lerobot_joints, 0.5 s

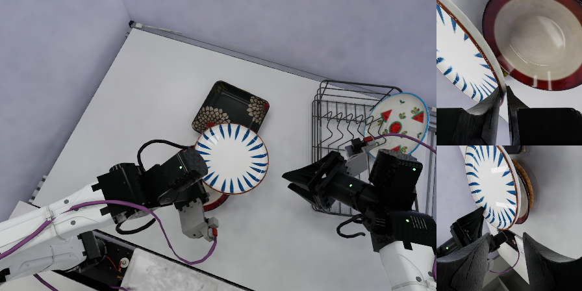R joints 8 88 68 -35 -43 46, 324 -125 196, 33 72 -61, -24 -56 -80, 40. L joints -44 80 63 -45 2 92, 274 95 149, 33 -35 -88, -63 62 -48, 7. Camera 155 -5 774, 31 11 -94, 33 -94 0
{"right_j1.pos": 7.9, "right_j2.pos": 88.2, "right_j3.pos": 68.0, "right_j4.pos": -34.9, "right_j5.pos": -42.8, "right_j6.pos": 45.6, "right_grip.pos": 43, "left_j1.pos": -43.7, "left_j2.pos": 80.2, "left_j3.pos": 63.4, "left_j4.pos": -44.9, "left_j5.pos": 1.6, "left_j6.pos": 91.8, "left_grip.pos": 8}

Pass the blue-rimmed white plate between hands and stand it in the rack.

{"right_j1.pos": 8.8, "right_j2.pos": 85.7, "right_j3.pos": 66.3, "right_j4.pos": -33.0, "right_j5.pos": -45.8, "right_j6.pos": 48.7, "right_grip.pos": 43, "left_j1.pos": -42.7, "left_j2.pos": 78.1, "left_j3.pos": 66.1, "left_j4.pos": -43.8, "left_j5.pos": 2.0, "left_j6.pos": 93.1, "left_grip.pos": 0}
